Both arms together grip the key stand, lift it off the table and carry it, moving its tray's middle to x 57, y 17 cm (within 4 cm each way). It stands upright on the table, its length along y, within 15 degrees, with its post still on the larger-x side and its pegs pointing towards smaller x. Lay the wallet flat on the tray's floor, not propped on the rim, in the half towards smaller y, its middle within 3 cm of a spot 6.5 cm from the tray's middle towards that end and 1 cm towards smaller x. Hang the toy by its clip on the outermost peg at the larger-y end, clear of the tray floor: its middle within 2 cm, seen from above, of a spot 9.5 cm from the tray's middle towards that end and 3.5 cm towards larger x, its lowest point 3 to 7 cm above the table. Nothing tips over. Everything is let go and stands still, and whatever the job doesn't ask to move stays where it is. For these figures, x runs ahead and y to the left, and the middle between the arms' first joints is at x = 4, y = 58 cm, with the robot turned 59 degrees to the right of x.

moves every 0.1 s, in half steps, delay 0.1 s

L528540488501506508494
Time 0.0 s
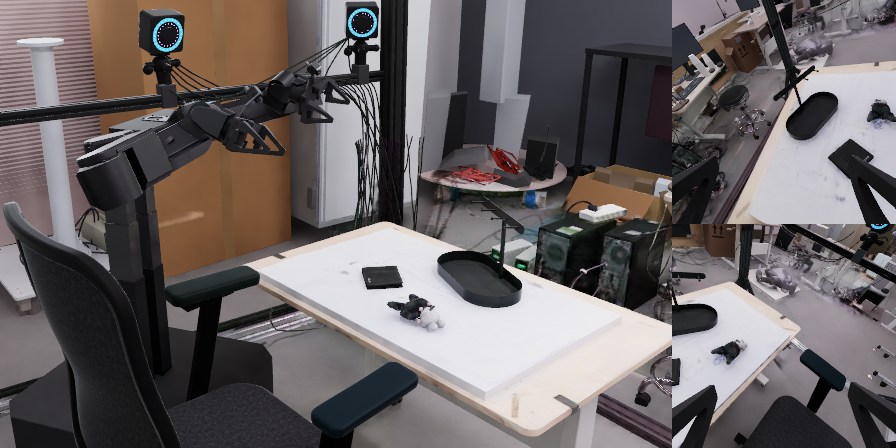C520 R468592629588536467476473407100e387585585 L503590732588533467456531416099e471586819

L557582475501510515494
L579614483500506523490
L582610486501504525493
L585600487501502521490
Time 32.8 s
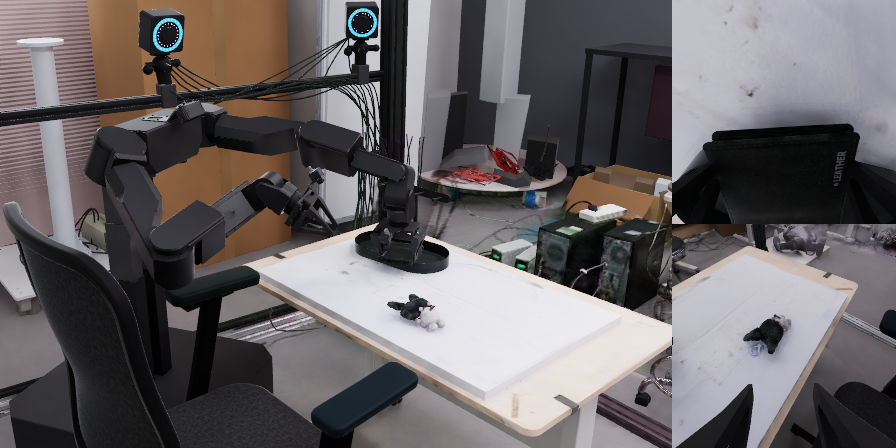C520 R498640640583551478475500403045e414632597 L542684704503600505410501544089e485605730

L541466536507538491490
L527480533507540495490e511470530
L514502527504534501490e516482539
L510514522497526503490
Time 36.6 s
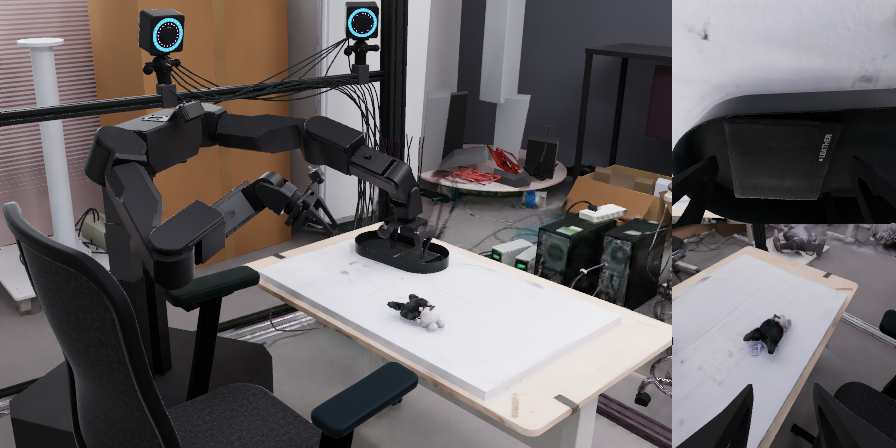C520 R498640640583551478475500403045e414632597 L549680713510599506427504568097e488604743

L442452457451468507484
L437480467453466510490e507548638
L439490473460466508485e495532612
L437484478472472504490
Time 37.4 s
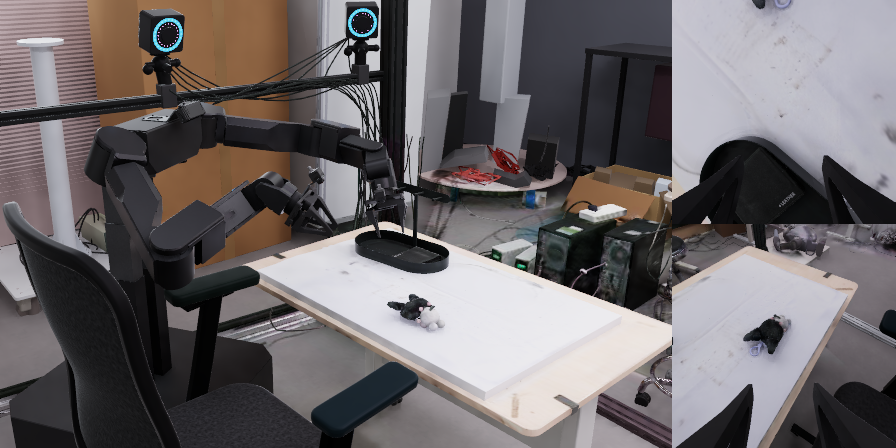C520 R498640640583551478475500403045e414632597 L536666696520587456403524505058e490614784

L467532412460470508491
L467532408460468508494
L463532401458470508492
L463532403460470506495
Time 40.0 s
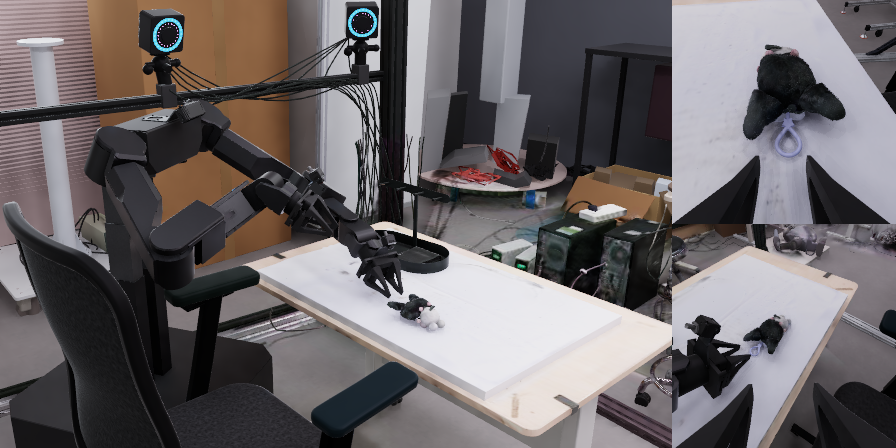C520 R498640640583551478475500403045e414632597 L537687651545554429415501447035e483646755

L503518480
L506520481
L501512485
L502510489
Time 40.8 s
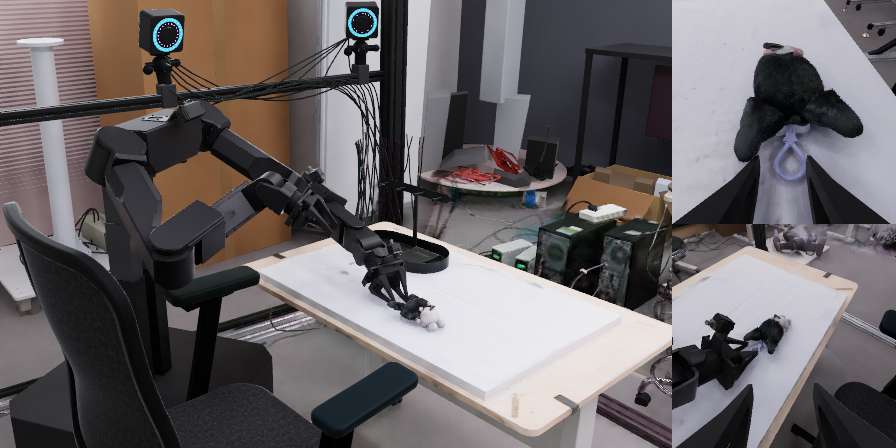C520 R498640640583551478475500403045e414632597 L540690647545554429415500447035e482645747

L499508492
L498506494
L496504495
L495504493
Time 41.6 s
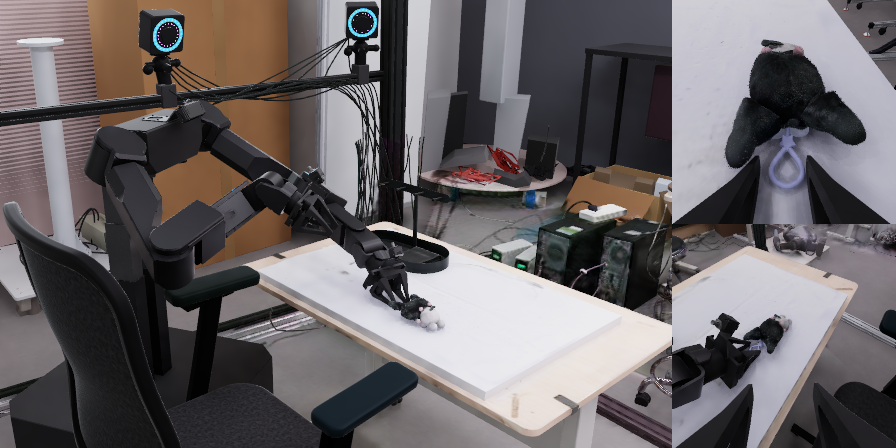C520 R498640640583551478475500403045e414632597 L540692646545554429416500447035e482644745

L497502497
hold
hold
hold
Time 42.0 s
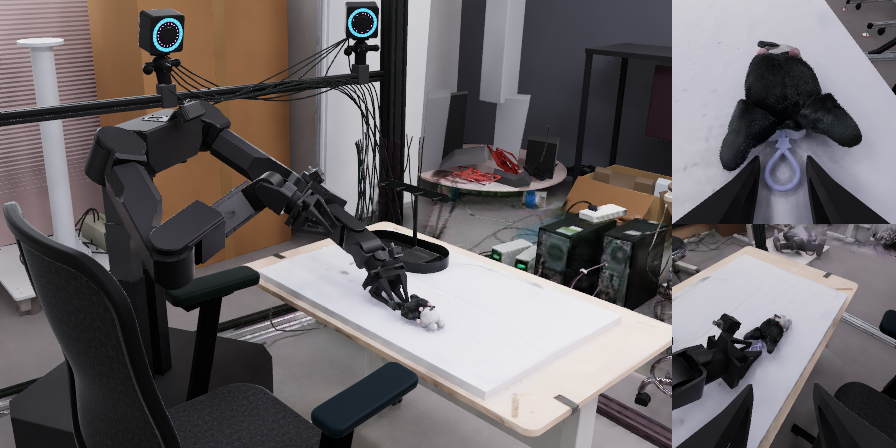C520 R498640640583551478475500403045e414632597 L540691645545554429415500447035e482644744

L501502502500502500466
L501502504500502500466
L504502505500500500477
L504502505500500500477
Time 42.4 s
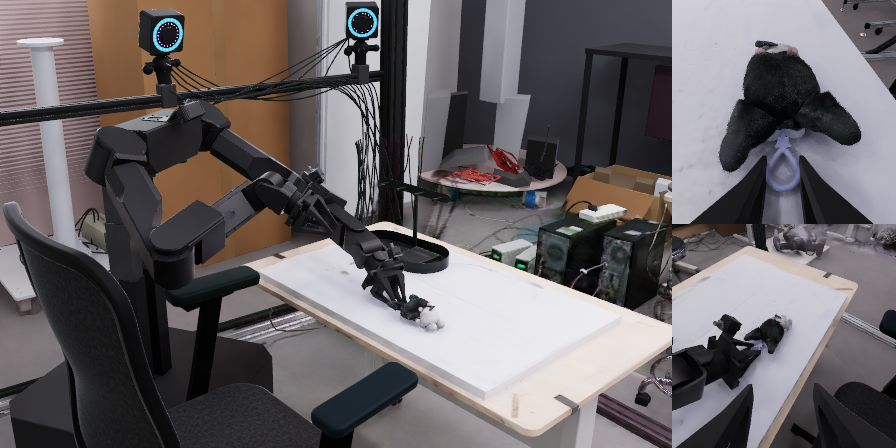C520 R498640640583551478475500403045e414632597 L539692645544554428415500448024e482644744

L503502503500500500477
L503502503
L501502504
L501502504
hold
L495454515516508498490
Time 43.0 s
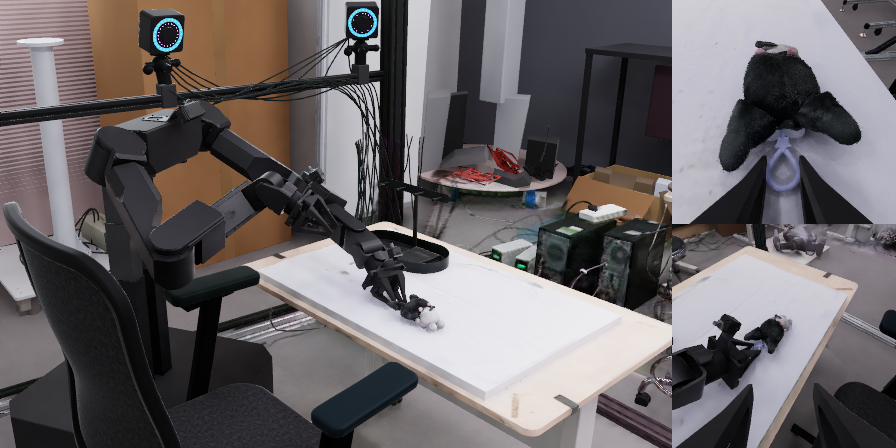C520 R498640640583551478475500403045e414632597 L539692645544554428415500448024e482643745

L490406531532518495490
L489388557536528487490
L481398571540532486490
L466426578543534489490
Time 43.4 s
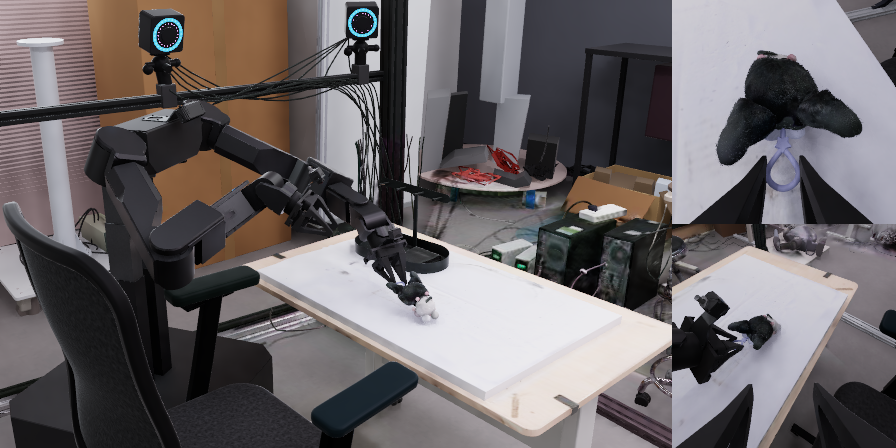C520 R498640640583551478475500403045e414632597 L539679656537571441410514460024e487633753

L462440577543534491490
L467440582543534489490
L470438583543532489490
L471440587545532488490
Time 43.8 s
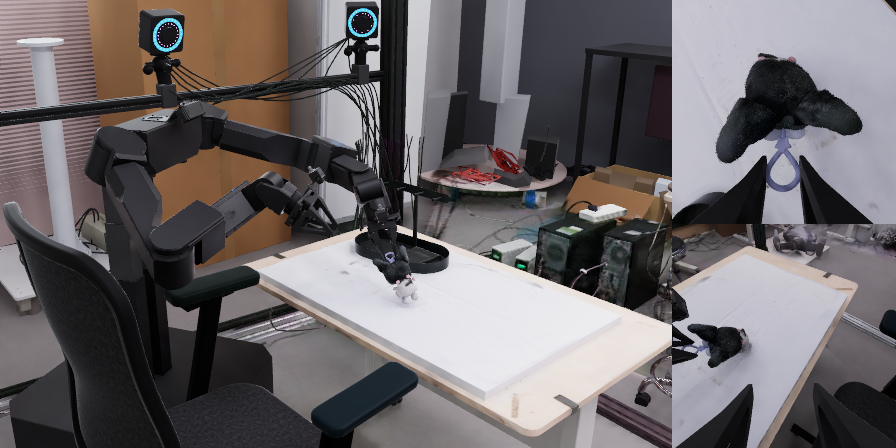C520 R498640640583551478475500403045e414632597 L534669675529588462404527488024e491619765

L469442585545532490490
L469444585543532491490
L473446586545532490490
L473448590545530490490e489400527
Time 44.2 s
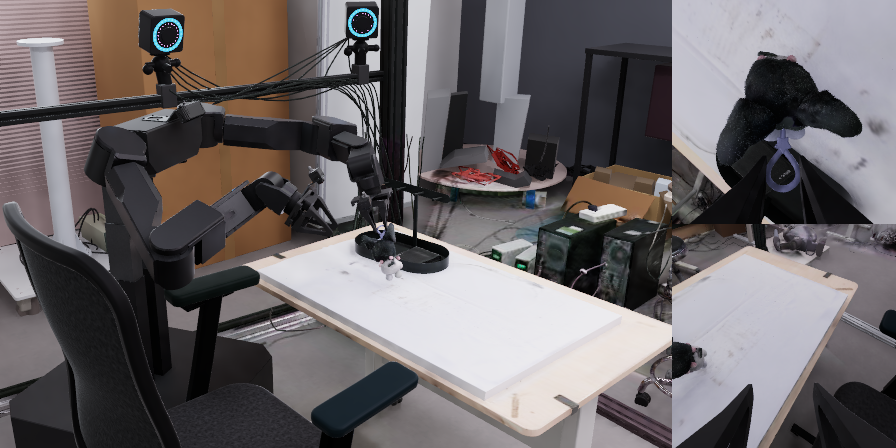C520 R498640640583551478475500403045e414632597 L529659695528595489407530520024e491605773

L472450588545532490490e485392522
L478444599550534486490
L473454592548530491490
L475474598549530493490e477428519
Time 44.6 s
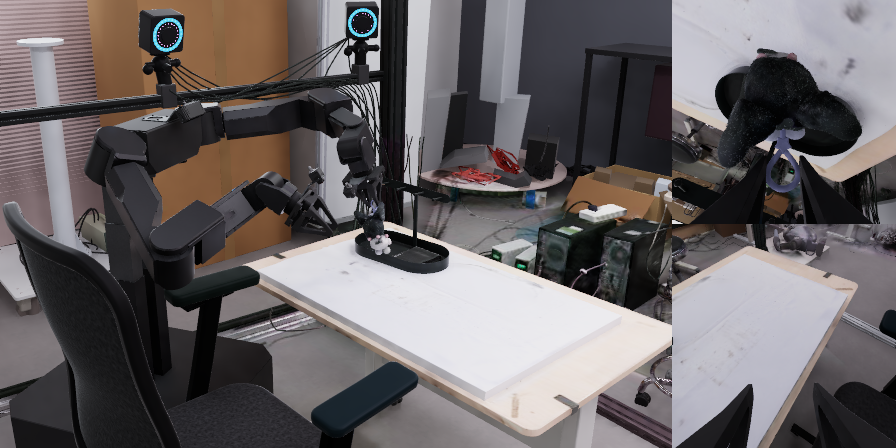C520 R498640640583551478475500403045e414632597 L525649715534593516415523548024e488587778

L482482600548532491490e474424516
L497492605547530490490
L503510603545528495490
L512518581527516499490e490484520
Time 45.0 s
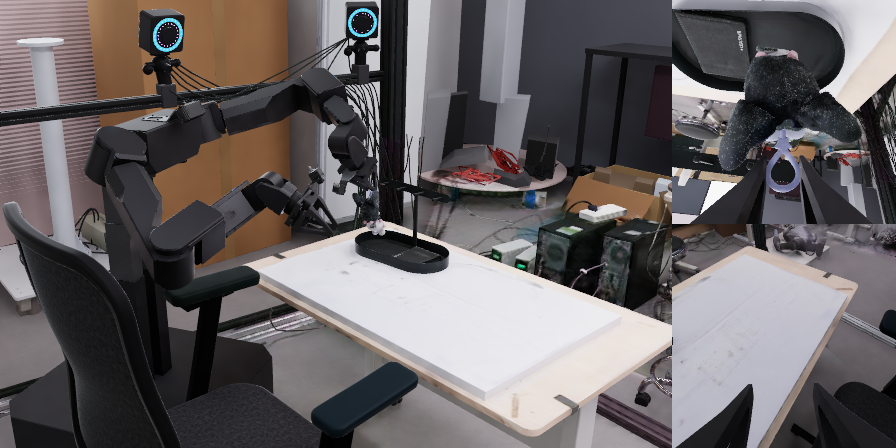C520 R498640640583551478475500403045e414632597 L525646735545581538429507570024e485576782

L522510556510506499490e491484516
L516492526
L505496509
hold
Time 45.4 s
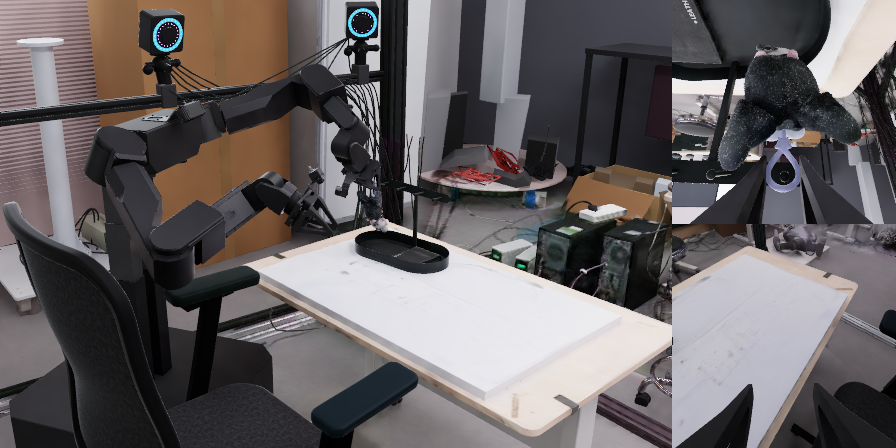C520 R498640640583551478475500403045e414632597 L528648745548577542432502574024e483575784

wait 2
L501496504
L502494506
L505494507
L506494506e492478494
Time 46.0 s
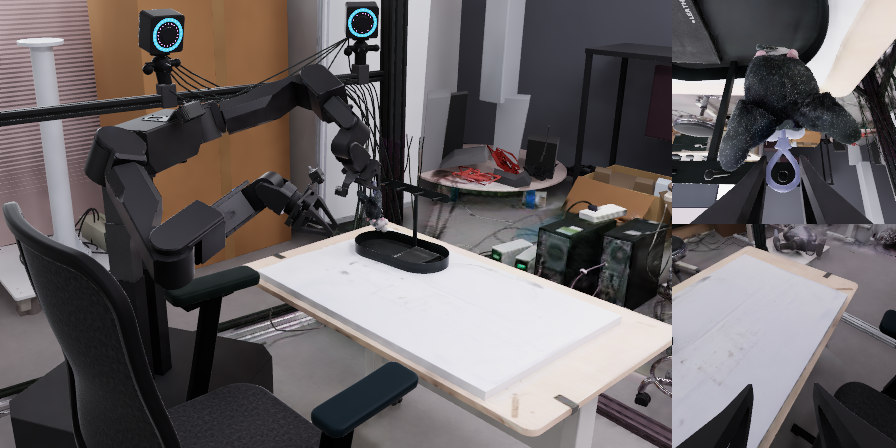C520 R498640640583551478475500403045e414632597 L528648746548577542433501574024e483574785

L506496506e493478492
L506490504
L502496495
L500498494
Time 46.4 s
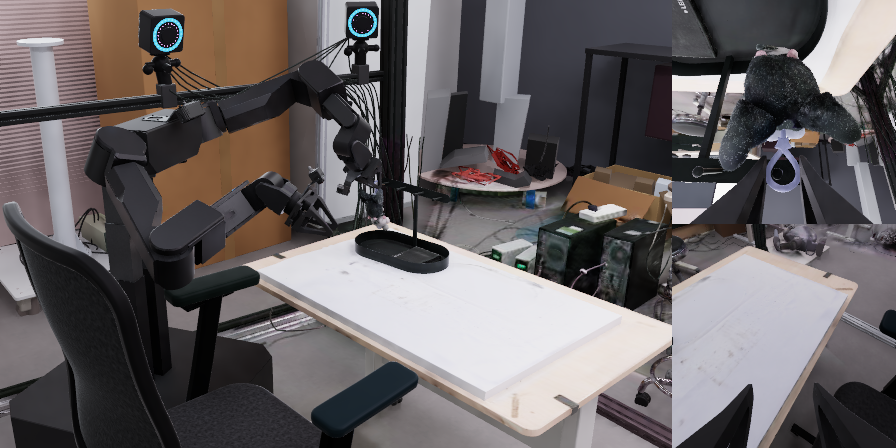C520 R498640640583551478475500403045e414632597 L529647748547577543432501573024e482572785

L500498494
L500498494
L500498494
L500498494
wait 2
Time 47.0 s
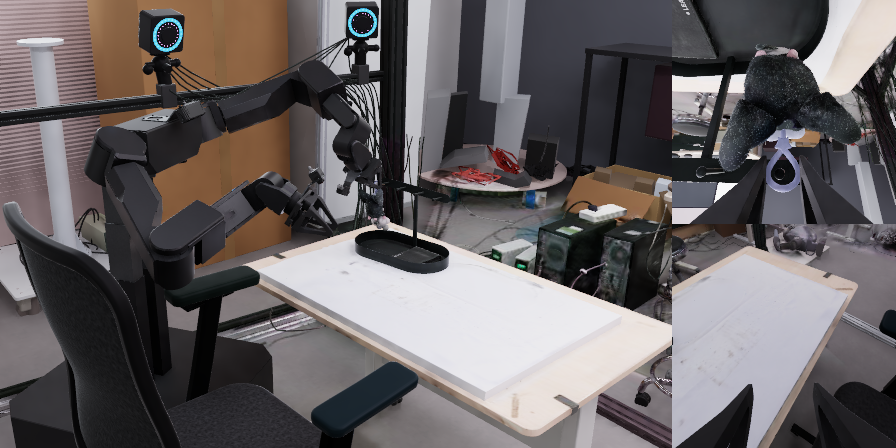C520 R498640640583551478475500403045e414632597 L529647747548577542432501574024e482572784

hold
hold
L501498497
L501498497
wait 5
L503498503
L503498503
L506498504
L506500506
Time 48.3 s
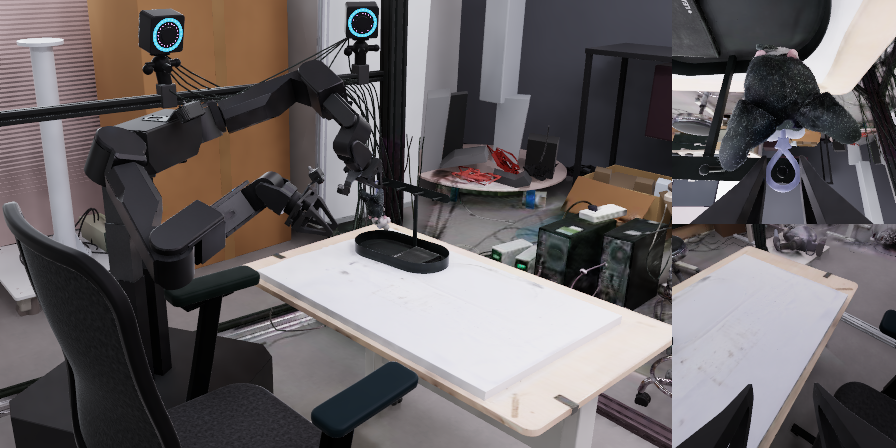C520 R498640640583551478475500403045e414632597 L529647747548577543432501574024e482572784

L508502510
L508502510
L508504512
L512506515
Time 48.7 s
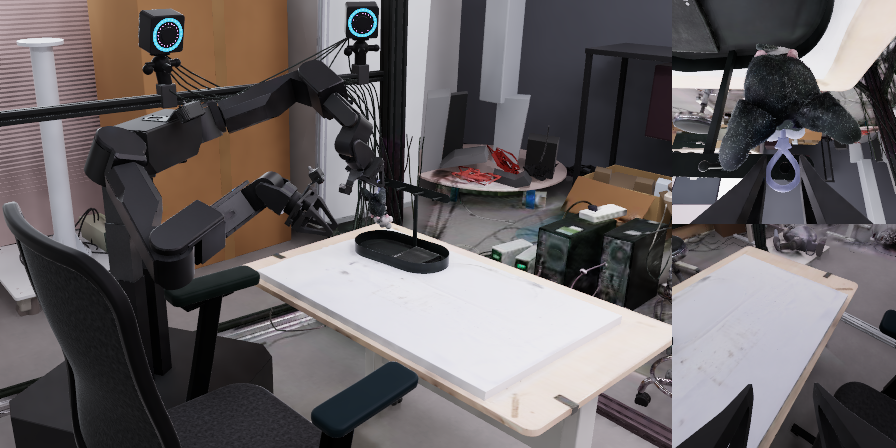C520 R498640640583551478475500403045e414632597 L531646748549576543433501574024e482572784

L507508513
L507508513
L506510511
L507510513
